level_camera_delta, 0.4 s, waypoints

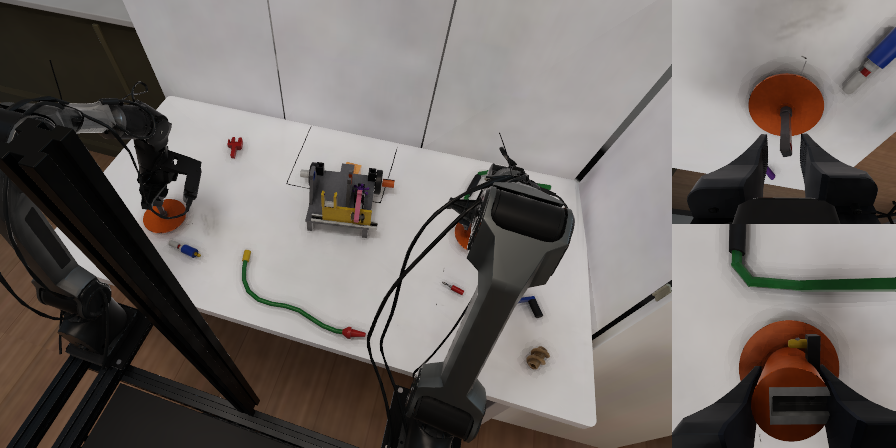R 319 747 511, 13 97 23, 89 -1 -46, 48. L -397 718 579, -25 97 0, 2 0 -100, 29. Camera 799, 0 82 57, 100 0 0

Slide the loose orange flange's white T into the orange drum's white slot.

R498495499500500501457 L500500500
